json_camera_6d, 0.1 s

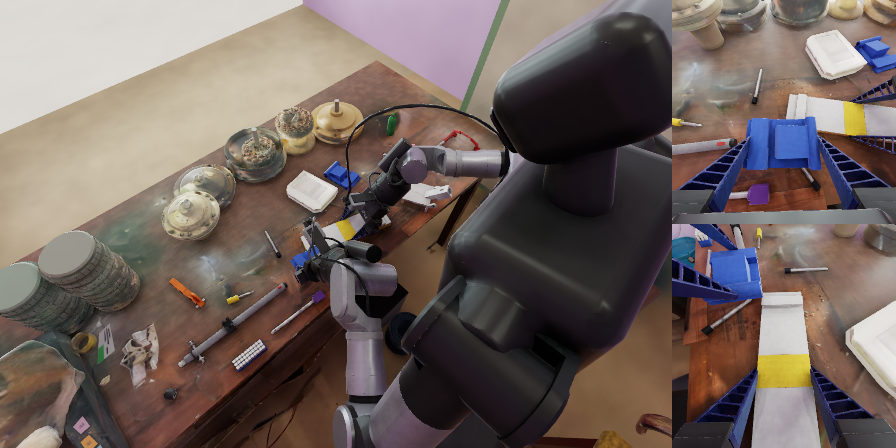R 32 19 1046, -65 63 43, -43 -77 48, 70. L -58 89 937, -41 -10 91, 82 -48 31, 96. Camera 910, 0 -53 -85
{"right": {"position": [0.032, 0.019, 1.046], "rotation": [-0.634, -0.125, -0.763, -0.425, -0.768, 0.479], "gripper": 0.070}, "left": {"position": [-0.058, 0.089, 0.937], "rotation": [-0.406, -0.869, -0.284, 0.817, -0.484, 0.313], "gripper": 0.096}}

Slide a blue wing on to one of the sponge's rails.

{"right": {"position": [0.032, 0.018, 1.046], "rotation": [-0.634, -0.124, -0.764, -0.426, -0.768, 0.478], "gripper": 0.028}, "left": {"position": [-0.034, 0.094, 0.945], "rotation": [-0.374, -0.887, -0.271, 0.847, -0.446, 0.290], "gripper": 0.056}}
